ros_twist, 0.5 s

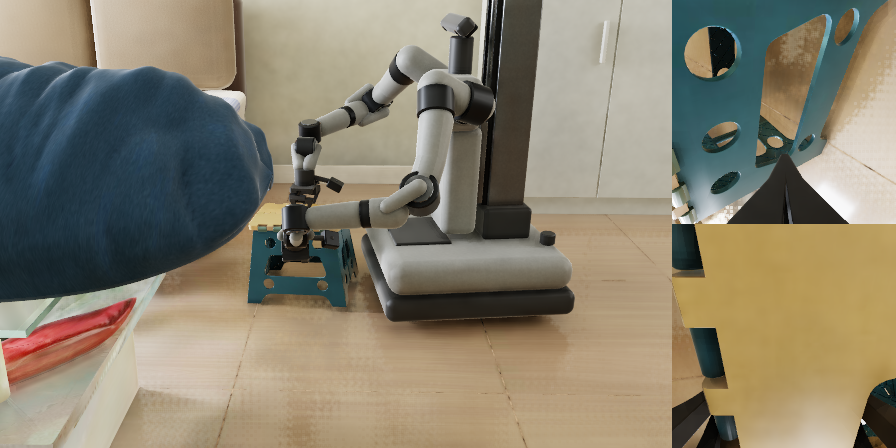R 378 -118 209, -1 1 -100, 28 96 1, 66. L 420 93 173, -1 -71 -71, 1 71 -71, 0. Camera 488 1797 878, -10 -93 -34, -99 10 0

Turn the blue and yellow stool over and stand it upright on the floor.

right_twist: {linear: {x: 0.000, y: 0.002, z: -0.019}, angular: {x: 0.00, y: 0.01, z: 0.01}}
right_gripper: {position: 0.081}
left_twist: {linear: {x: -0.002, y: -0.007, z: 0.004}, angular: {x: 0.00, y: 0.00, z: 0.00}}
left_gripper: {position: 0.000}
